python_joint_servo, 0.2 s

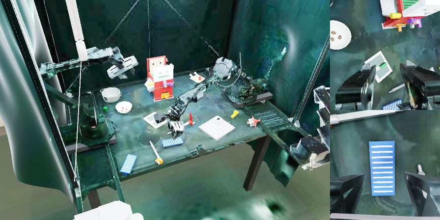R joints 21 50 -44 -7 71 32, -201 106 66, 3 23 -97, 99 -15 0, 55. L joints -6 -42 34 28 72 -97, 64 235 297, 39 -47 -79, -15 -88 45, 35. Camera -1021 484 936, 73 -30 -62, -38 -93 0
right.servo_j([0.369, 0.873, -0.761, -0.125, 1.231, 0.560])
right.gripper.move(0.055)
left.servo_j([-0.107, -0.734, 0.586, 0.490, 1.263, -1.685])
left.gripper.move(0.035)

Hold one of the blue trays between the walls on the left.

right.servo_j([0.376, 0.881, -0.767, -0.129, 1.209, 0.553])
left.gripper.move(0.036)
